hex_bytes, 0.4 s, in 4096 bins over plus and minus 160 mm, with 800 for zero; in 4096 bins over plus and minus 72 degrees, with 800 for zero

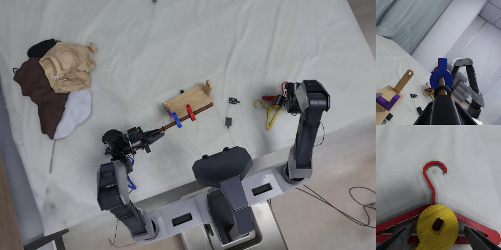R 487 1262 309, 13 94 31, 93 0 -38, 67. L -110 1002 121, 91 8 42, 37 -64 -68, 20. Camera 1302, 0 99 15, 100 0 0

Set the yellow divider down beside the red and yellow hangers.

5927184C37F97858609F5800800800800800800FFF
